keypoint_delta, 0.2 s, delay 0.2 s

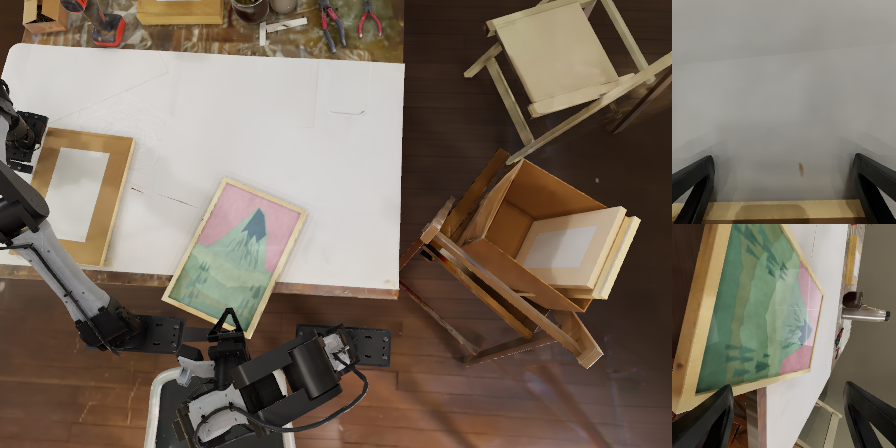R -221 943 21, -13 52 85, -1 -85 52, 76. L -760 1025 444, -33 94 5, 14 0 99, 98. Camera 1039, -1 97 24, 100 1 0

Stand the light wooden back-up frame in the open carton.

R500534461481487515481470503 L500500500501500504499500496
